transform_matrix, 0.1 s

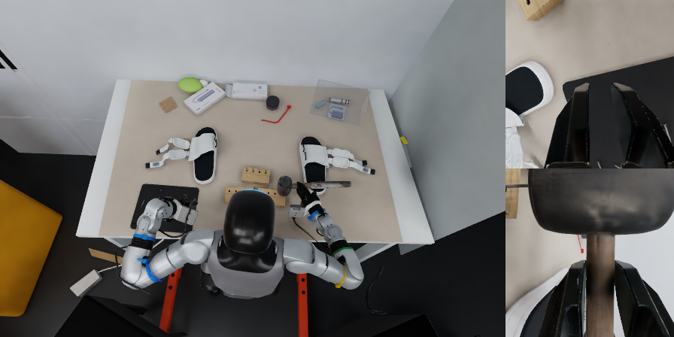R 287 -159 91, 84 54 -11, 10 5 99, 20. L 154 225 95, 38 -36 -85, -84 26 -48, 16. Camera -175 -16 1037, 48 3 -88, 10 -99 2
right matrix: -0.538 0.102 0.837 0.287 0.843 0.047 0.536 -0.159 0.015 0.994 -0.111 0.091; gripper: 0.020
left matrix: -0.391 -0.839 0.378 0.154 -0.898 0.257 -0.357 0.225 0.203 -0.479 -0.854 0.095; gripper: 0.016

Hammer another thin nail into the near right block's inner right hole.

right matrix: -0.529 0.026 0.848 0.290 0.849 0.010 0.529 -0.159 0.005 1.000 -0.028 0.110; gripper: 0.000
left matrix: -0.201 -0.922 0.330 0.138 -0.976 0.216 0.010 0.292 -0.081 -0.320 -0.944 0.072
